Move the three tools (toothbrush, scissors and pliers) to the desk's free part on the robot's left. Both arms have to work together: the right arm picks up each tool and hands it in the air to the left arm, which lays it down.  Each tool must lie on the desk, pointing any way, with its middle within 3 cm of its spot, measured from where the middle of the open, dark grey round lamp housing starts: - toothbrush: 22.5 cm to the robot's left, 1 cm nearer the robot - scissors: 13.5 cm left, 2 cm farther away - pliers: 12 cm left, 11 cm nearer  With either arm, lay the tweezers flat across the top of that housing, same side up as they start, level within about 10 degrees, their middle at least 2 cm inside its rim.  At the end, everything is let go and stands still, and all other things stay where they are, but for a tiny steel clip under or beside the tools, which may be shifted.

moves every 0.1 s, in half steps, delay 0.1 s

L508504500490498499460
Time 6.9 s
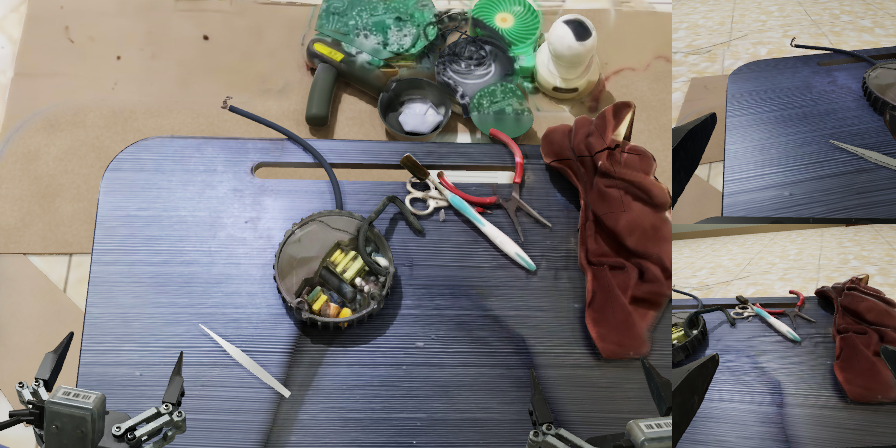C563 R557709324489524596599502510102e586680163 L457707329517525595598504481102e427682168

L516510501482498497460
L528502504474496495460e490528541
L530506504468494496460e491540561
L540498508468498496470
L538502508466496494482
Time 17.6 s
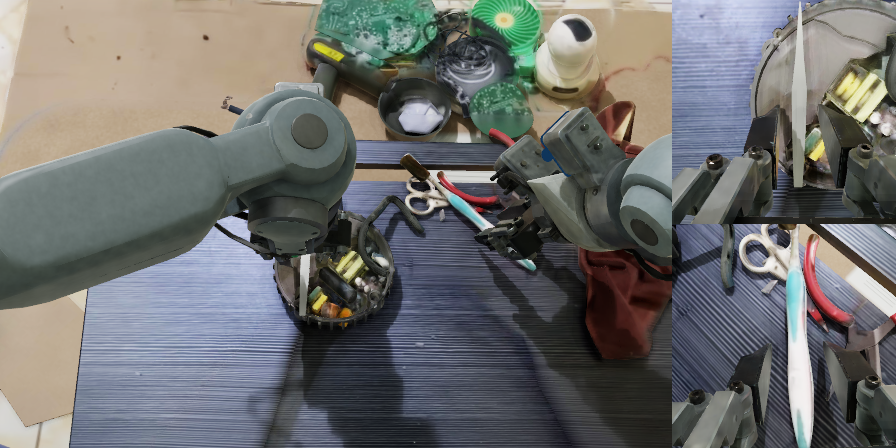C563 R543731366465585539571497570036e621624278 L496727354500598520600501495025e416632299

R504510502
R504508502 L500494500
R500508500 L500488500
R502510500e491484511 L500486502
R502512498e489480513 L502486502
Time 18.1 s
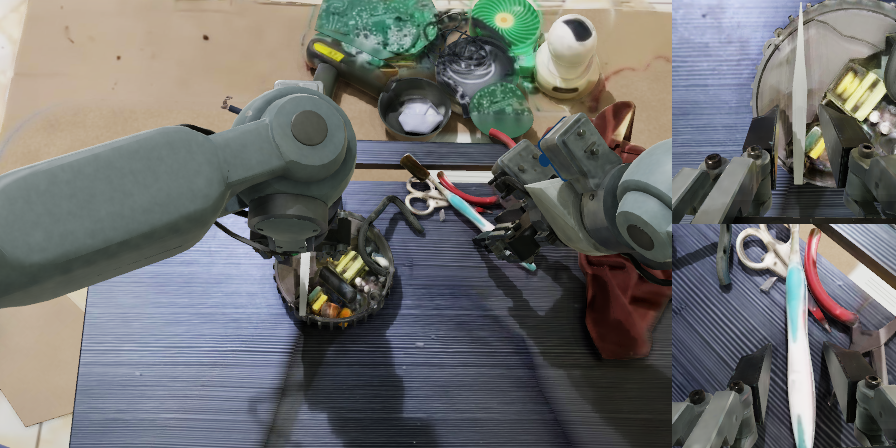C563 R542733367465585540572497570036e619621280 L496726354500598520600501495025e416632299

R500500500500500500500 L500500500
R500500500 L500500500
hold
hold
hold
R502500500500500500465 L500500498500500500515
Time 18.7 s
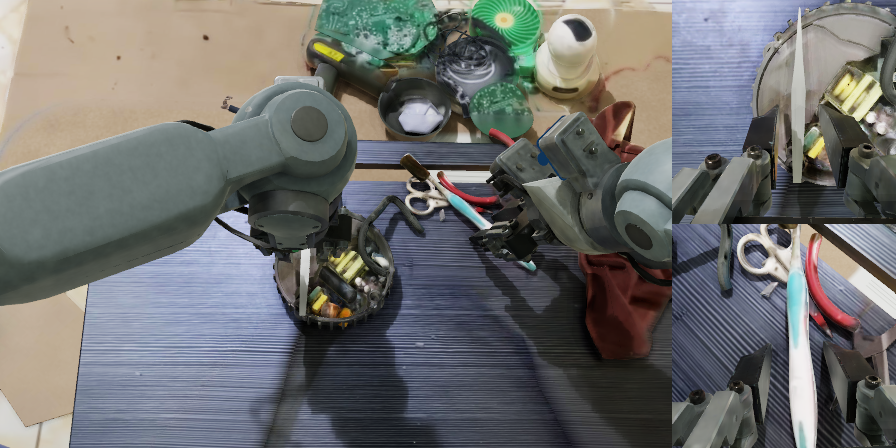C563 R542733367464584540572498570036e617618281 L496725354500598520600501495025e416631299

R502500500500500500465 L500498500500500500515
R502502500500500500476 L500500500500500500510
R502500500500500500487e492484508
R502500500500500498487e490480509
R502500500500500498487
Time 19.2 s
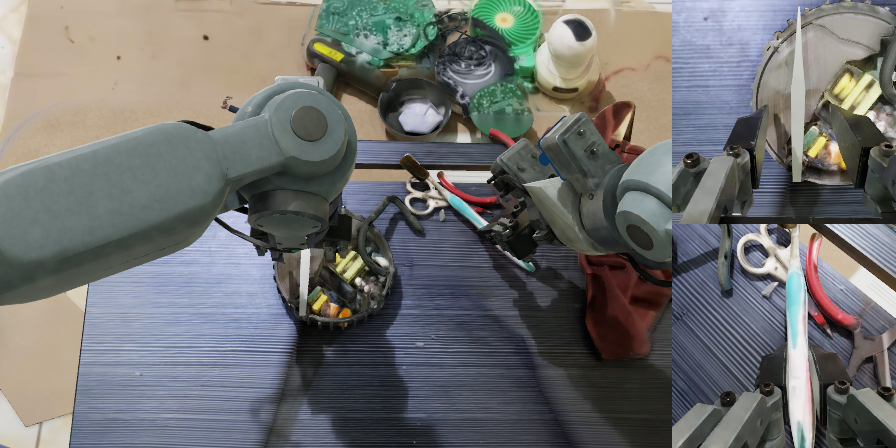C563 R542733367464584540572498570014e617617282 L496725354500598520600501495040e416631299

R500490500 L500494500502508498500
R500480498 L500490500504518494500e480482493
R494468494500494500490e498468500 L500482500508528492500e465480486
R485462489500490500490e496462500 L500478500509532489500
R477464485502490498490 L504482496507534488500
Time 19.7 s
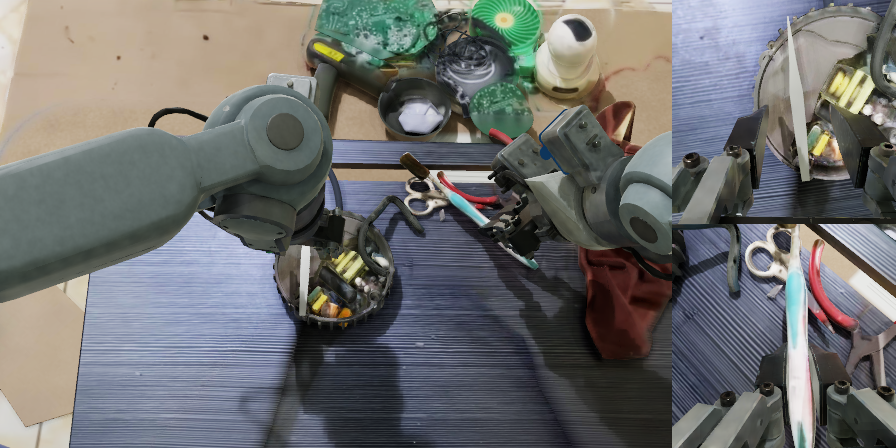C563 R541729366464585539570498571014e616613282 L496723354508597524598496480040e411628296

R473470477500490498490 L502484496507534490500
R470474472500486500490 L502486494509534489500e463472480
R469474474500486500490 L503488490507536488500e469440486
R469478474500486500490e484464507 L495488488507536490500
R468480472500486498490e480462509 L491488490510534491500
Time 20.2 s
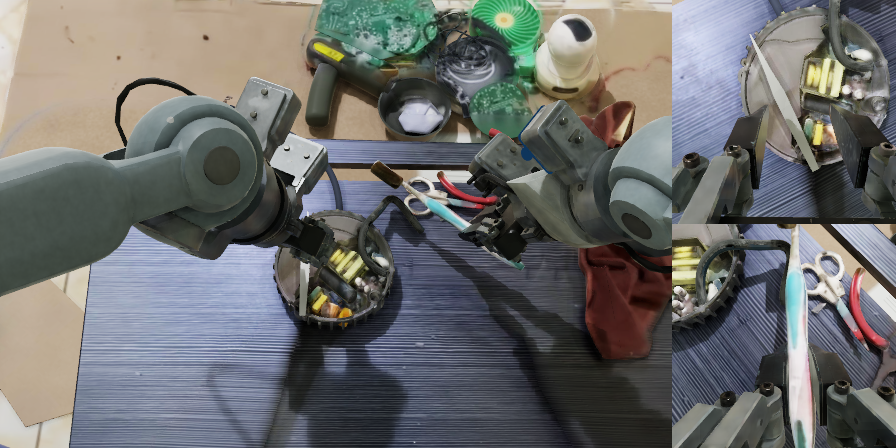C563 R535723361461585535563497577014e616608282 L497719353526593525587489453040e402623292

R468484472500486498490 L491490484508534492500
R466488470498486498490 L493490482507534490500
R464494470498486498490 L491488482507534490500
R464494470500488500490 L493490480507532490500e481464481
R464496468500488500490e480478509 L497488480509534489500e489454487
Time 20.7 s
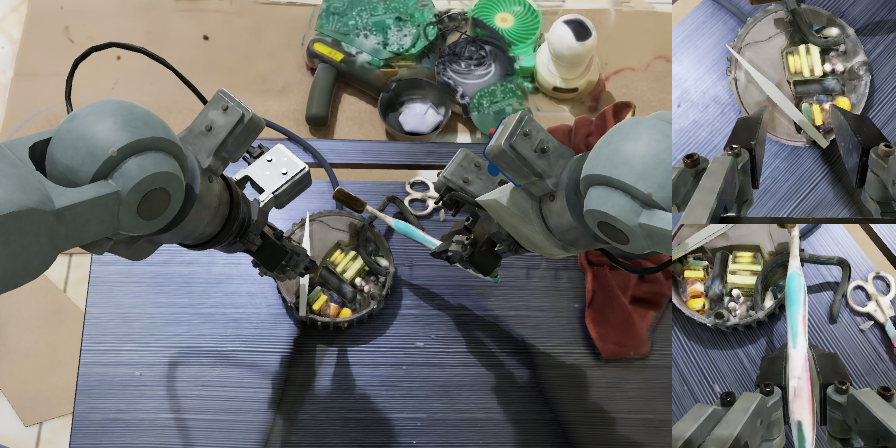C563 R527720354458586529553497585014e612601284 L496716349544587521564486425040e395615286

R464494468500486500490e477474511 L491488478509534489500
R464494470500486498490 L489490477507534490500
R468498472500486498490 L489490477507534490500
R464498470500486498490 L491490482507532490500e493480490
R464496470500486500490 L489492485509532489500e498484494
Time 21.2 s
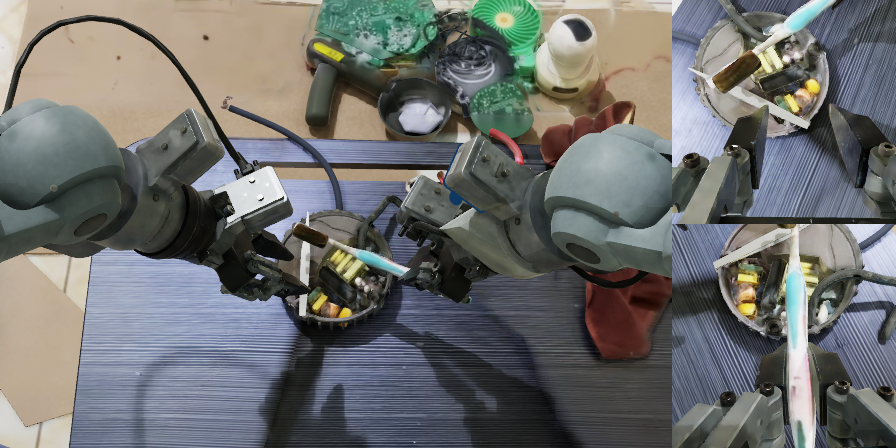C563 R518719346456587524542497591014e607598286 L495712342558581512535488407040e391609282

R464496468498486500490 L489492487509534489500
R464494470498488500490e475482511 L489492485507532490500
R462494472500486500490e471480512 L489492489509532489500
R464496470500486498490 L489494487509532489500
R466498470500486498490 L489496487507532490500
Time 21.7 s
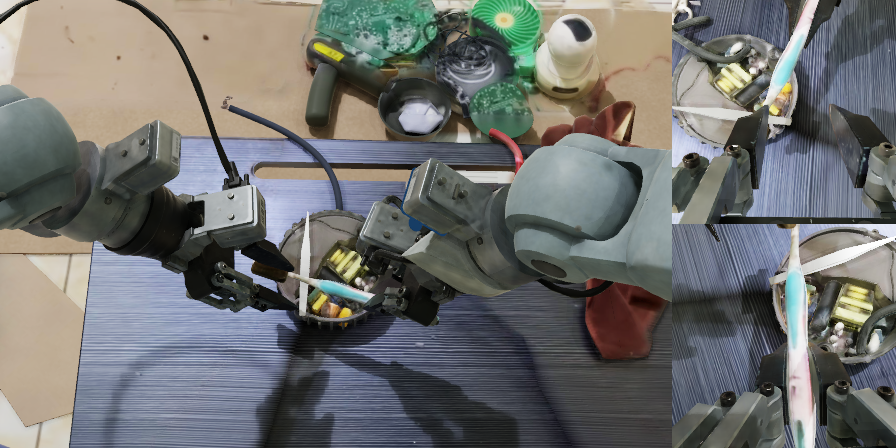C563 R510719339454587518531497595014e602595289 L493709337568573498503494400040e391607281

R466496468500486500490 L491494484507532490500
R471496474500490500490 L491496490508528492500e502518504
R475496479500492500490 L494496492506522494500e500520504
R485496489 L506512498504510496500
R494496496e486486503 L512524499
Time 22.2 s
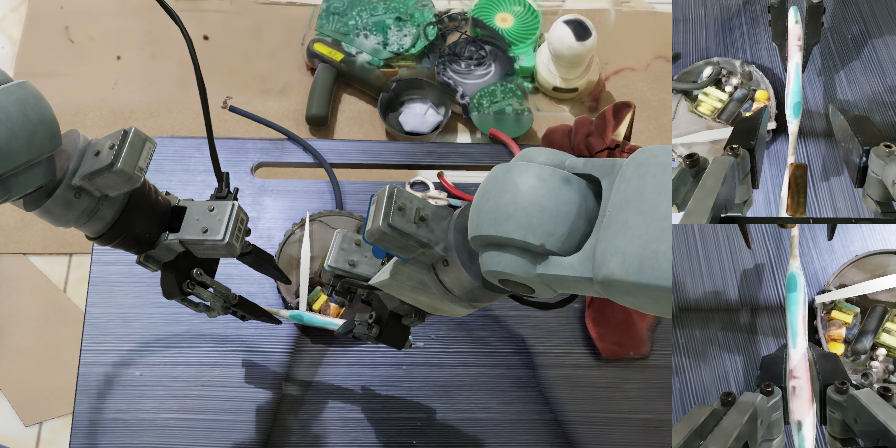C563 R503719333453587513523497597014e598594291 L491709333571569485479501402040e392610282

R498496500e486484503 L514528495
L510522497
L508518500
L506516500
L506514500
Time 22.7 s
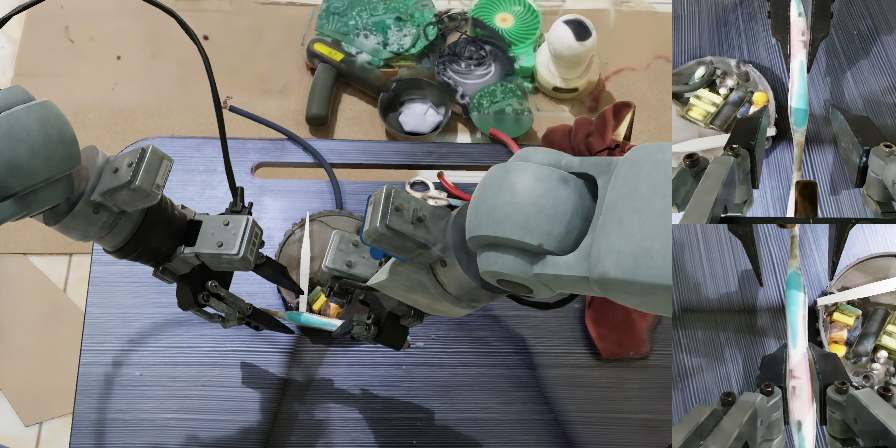C563 R503718333453587513522497597014e596592291 L494714333571568485478501402040e393613284

L504516500
L506516500
L504514500
Re490492503 L502508500
Re490492503
